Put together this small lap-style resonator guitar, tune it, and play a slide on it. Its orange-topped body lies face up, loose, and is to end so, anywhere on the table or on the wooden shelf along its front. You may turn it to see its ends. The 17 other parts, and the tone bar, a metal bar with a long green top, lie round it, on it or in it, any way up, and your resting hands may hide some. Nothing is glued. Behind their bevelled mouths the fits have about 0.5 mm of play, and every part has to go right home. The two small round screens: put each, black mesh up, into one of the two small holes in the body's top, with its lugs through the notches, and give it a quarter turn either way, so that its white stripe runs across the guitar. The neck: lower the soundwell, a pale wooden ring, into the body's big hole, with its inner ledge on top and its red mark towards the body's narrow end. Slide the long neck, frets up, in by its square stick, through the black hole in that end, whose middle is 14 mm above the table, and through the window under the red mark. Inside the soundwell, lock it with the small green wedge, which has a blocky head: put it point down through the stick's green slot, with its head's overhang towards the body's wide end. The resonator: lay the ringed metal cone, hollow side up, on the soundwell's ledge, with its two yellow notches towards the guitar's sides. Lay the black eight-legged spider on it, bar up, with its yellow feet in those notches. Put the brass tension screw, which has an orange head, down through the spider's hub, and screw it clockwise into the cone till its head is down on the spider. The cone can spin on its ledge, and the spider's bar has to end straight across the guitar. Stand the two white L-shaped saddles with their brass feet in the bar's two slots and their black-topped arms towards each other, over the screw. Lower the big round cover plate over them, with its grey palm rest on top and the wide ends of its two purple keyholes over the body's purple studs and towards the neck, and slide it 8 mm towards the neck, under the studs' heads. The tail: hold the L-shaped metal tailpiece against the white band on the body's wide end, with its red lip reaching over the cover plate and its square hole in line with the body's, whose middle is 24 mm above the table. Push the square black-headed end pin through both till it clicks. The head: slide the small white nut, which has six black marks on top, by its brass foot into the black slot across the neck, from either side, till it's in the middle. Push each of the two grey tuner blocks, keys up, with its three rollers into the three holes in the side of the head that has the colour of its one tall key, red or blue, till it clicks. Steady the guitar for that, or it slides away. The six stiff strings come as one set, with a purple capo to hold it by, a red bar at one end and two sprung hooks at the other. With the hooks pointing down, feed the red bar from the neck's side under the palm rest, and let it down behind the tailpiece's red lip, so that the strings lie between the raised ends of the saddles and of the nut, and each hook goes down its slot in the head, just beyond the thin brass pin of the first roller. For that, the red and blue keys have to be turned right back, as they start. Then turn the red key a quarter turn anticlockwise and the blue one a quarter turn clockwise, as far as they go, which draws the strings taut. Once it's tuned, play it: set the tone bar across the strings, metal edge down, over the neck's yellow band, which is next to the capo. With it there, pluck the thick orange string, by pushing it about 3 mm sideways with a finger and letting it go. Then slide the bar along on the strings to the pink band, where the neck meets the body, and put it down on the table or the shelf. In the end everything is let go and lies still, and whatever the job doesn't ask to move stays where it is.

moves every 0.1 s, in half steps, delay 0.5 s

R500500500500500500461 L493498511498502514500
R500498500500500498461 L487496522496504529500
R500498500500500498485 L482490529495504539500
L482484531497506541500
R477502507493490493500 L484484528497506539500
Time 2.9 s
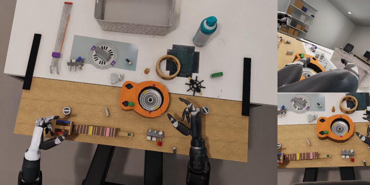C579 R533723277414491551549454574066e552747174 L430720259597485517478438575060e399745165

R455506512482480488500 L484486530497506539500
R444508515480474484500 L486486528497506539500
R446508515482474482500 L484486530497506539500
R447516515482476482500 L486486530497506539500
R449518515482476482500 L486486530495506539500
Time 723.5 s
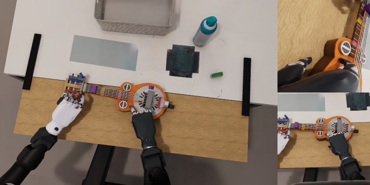C579 R492751274457581539484451586059e532749180 L439745289523574563581449530038e379731199

R519592463468502490500
R519594463466502490500
R519592463466502490500
R519592463468502490500
R519592463466502490500
R519592463466502490500
R519592463468500490500 L500500502
R519592463466500490500 L501500504
R519592463468502490500 L501500504
R520592465468502490500 L501502506
R519592463466502490500 L499502506
R519592463466502490500 L501502504e512510496
R519592463468502490500 Le509510495
R519592463468500490500 L500504500
R519592463466502490500 L500504500
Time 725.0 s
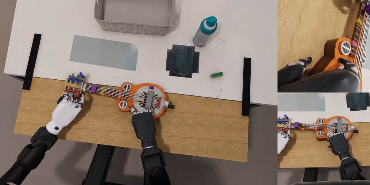C579 R493751274457581539484451586059e532749180 L439745290523574563580449530038e380731199

R520592465468502490500 L500504500
R519592463468502490500
R519592463466502490500
R519592463466502490500
R519592463468500490500
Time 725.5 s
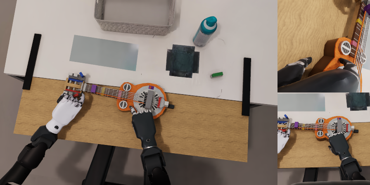C579 R492751273457581539484451586059e532749180 L439745291523574563580449530038e381732199

R519592463468500490500
R520592465468502490500
R520592465468502490500 L499500494
R520592465466502490500 L499500490
R514574472475500491500 L497498480
R510556481481500494500 L494494472
R508546485483500496500 L490484457
R507536489487500496500 L485476446
R507526489487500496500 L484460440
R507516489487500496500 L486448441e471482449
R507518489487500496500 L491460463e485490466
R505492479490500497500 L479458477
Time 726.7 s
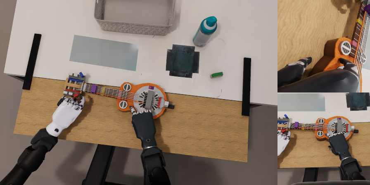C579 R492751273457581539484451586059e532749180 L440745287524574563580449530038e380732196

R502464467492500497500 L466448484
R512456466 L470456490
R517460474 L489478493
R521474479 L501498494
R522484481 L503498496
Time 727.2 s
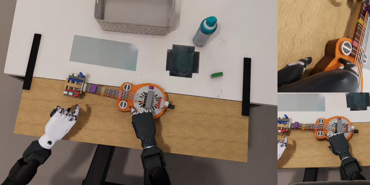C579 R493751272458583536483454587059e532749180 L437736276524574563580448530038e374729187

R520486485 L503498496
R517490488 L503498496
R515492490
R513494490
R513494490e499502494
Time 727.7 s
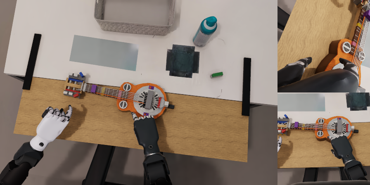C579 R495743266459585534482456588059e533749180 L432730275522573564580449531038e370725186

R513494490e497502494
R509496491
R503498496
hold
hold
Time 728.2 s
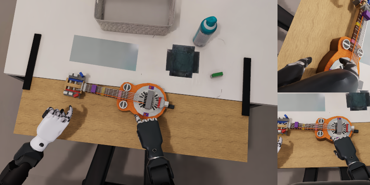C579 R498740263459585534482456588059e535749180 L432730275523574564580448530038e370725186

hold
hold
hold
hold
hold
L503504508506510511487
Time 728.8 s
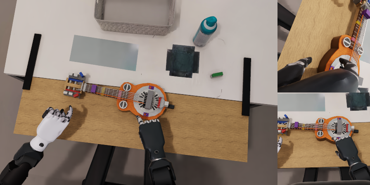C579 R500739262459585534482456588059e535749179 L432730275523574564580449530038e370725186

L506506513509522523487
L503504520512528529493
L501500524514530528500
L501502524514530528500
L503502526512528529500
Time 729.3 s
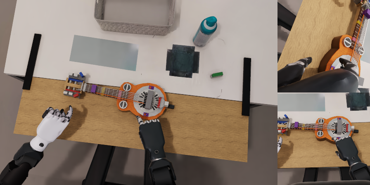C579 R500739262459585533482457589059e535749179 L433730275523574563581449529037e370724186

R513486510494504515500 L503500526514528528500
R529474522488508528500 L505498526514530526500
R547470538488514530500 L505500526514530526500e488446564
R550478542488514530500 L503498526514528528500e490442566
R552490542484512528500 L502498528516528530500
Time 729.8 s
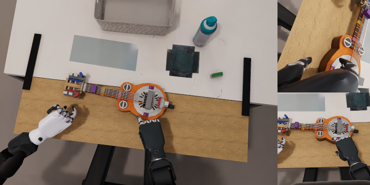C579 R500739262459585533482457589059e535749179 L434733277523574563594467504029e366717196

R552498542483512526500 L506494528514528526500
R538498529490510515500e493494523 L505494520508518515500e502462544
R531502524492510513500e486496518 L504494518508516513500e501460540
R523504523492508517500 L502498514508516515500
R523506523490506517500 L502496518510516515500
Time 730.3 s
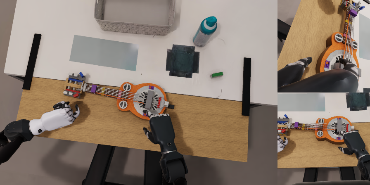C579 R506735267441576527497465594059e536748186 L436735281522573565597491477029e364707208

R523504519492506513500 L504496514508512511500
R514508514495506509500 L504500514505510509500e506474528
R508512511495506507500 L506504511505510507500e506474528
R503514510495504507500 L504502514505508507500
R504512512495504507500 L502500516505508507500
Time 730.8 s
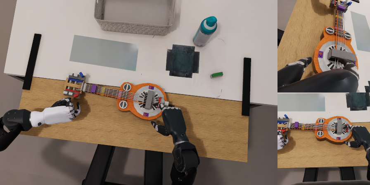C579 R514736273431569524508475596059e537747191 L437736284522572565592507461029e364700217

R504512512495506507500e480500505 L504502514505508507500
R501510510497506506500e480500505 L506504511504506503500
R499504506 L505502505e504486516
L503500504e502486512
R503500504 L501496504
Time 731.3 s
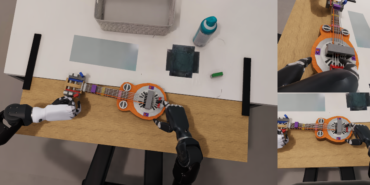C579 R516738276427565522512481597059e537746192 L437737286522572566588515455029e366696223

L499494506
L501496504
hold
hold
hold
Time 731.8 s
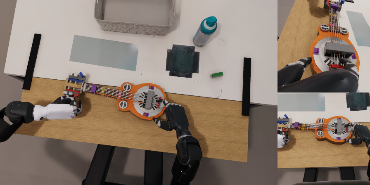C579 R516740277426563522515484597059e534746193 L438738286523572566586518451029e367695225

hold
hold
hold
L499504506500500502500
L498508512
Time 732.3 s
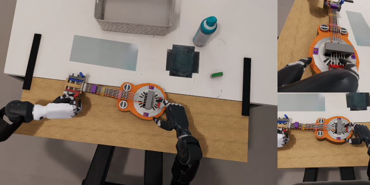C579 R517740277426563523515483597059e534746193 L438738287523571566586518452029e367694226

L500508512500498502500
L505510507
L507512505
L505512507e508494513
L505510505e506490513
L503506506
L503502504
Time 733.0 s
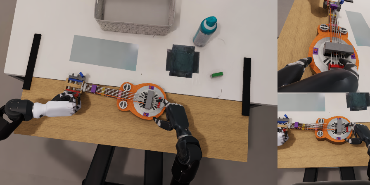C579 R517740277426563523515483597059e534746193 L437738289521571567586519453029e368694227

L504500499
L504500497
L504500497
L504500497
hold
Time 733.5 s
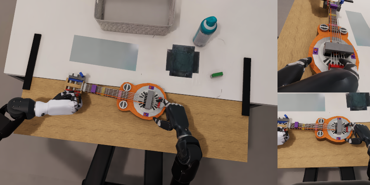C579 R517740277426563523516483597059e534746193 L437741291520571567586520453029e369694229

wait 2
L500502500500500500473
L500502500500500500473
L496502503500500502491
L498500500500500502491
L498500500500500500491
L498500502500488500491
L498502502500476500491
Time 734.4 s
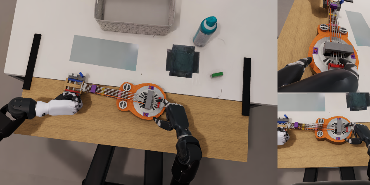C579 R517740277426563523516483597059e534746193 L438741291522571567586519452013e369694229

L498500500500470500491
L496500503502468500491
L493502507502464502491
L489502509500464502491
L485502512500464502491
L483502512502462502491
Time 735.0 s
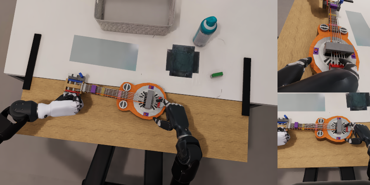C579 R517740277426563523516483597059e534746193 L439741290516572568589519459012e368694227

L481500513502474502491
L482500514502486502491
L482500514503492504491
L482500514503492504491
L482500514502492502491
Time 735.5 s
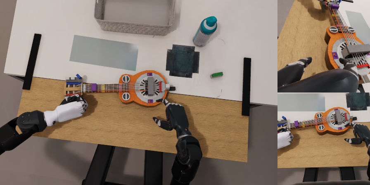C579 R517740277426563523516483597059e534746193 L441741289500572569597518482012e367697224

L482500514502492502491
L482500514502492502491
L482500514503492504491
L487500510500494502491
L491500507500496502491
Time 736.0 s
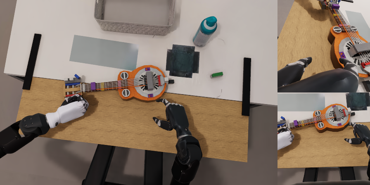C579 R517740277426563523516483597059e534746193 L441741289496572569598518488012e367698223

L495502505500498502491
L498502502500500500491
hold
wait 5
L498500502500500502518
L498500502500500502518
